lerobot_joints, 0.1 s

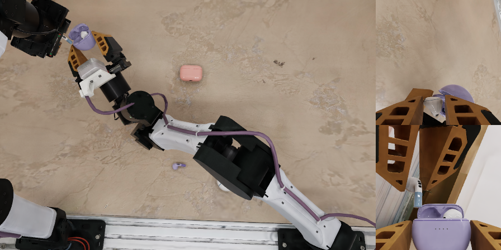R joints 59 150 103 74 20 -36, 388 241 211, 72 55 43, 41 -83 38, 49. L joints -4 96 103 -74 -1 -70, 379 283 245, 40 1 -92, 83 -42 36, 15. Camera 18 16 802, 31 0 -95, 4 -100 1
{"right_j1.pos": 59.4, "right_j2.pos": 150.1, "right_j3.pos": 103.0, "right_j4.pos": 74.2, "right_j5.pos": 19.9, "right_j6.pos": -35.6, "right_grip.pos": 53, "left_j1.pos": -3.7, "left_j2.pos": 95.7, "left_j3.pos": 103.0, "left_j4.pos": -73.7, "left_j5.pos": -1.3, "left_j6.pos": -69.7, "left_grip.pos": 16}

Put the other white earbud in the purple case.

{"right_j1.pos": 59.4, "right_j2.pos": 150.1, "right_j3.pos": 103.0, "right_j4.pos": 74.2, "right_j5.pos": 19.9, "right_j6.pos": -35.6, "right_grip.pos": 45, "left_j1.pos": -4.5, "left_j2.pos": 93.5, "left_j3.pos": 99.8, "left_j4.pos": -68.4, "left_j5.pos": -2.8, "left_j6.pos": -69.4, "left_grip.pos": 12}
